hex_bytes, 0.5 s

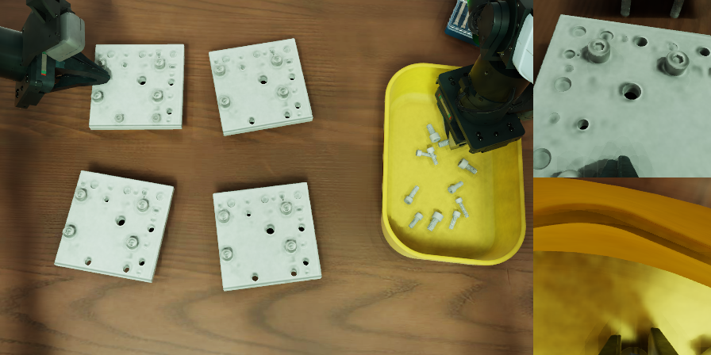R 261 695 277, -1 100 -5, 30 -5 -95, 11. L -200 664 343, 81 59 6, 11 -5 -99, 0. Camera 712, 2 95 30, 100 -2 0

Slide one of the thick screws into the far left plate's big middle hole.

80A7975249658CC776F2B800800800800800800FFF
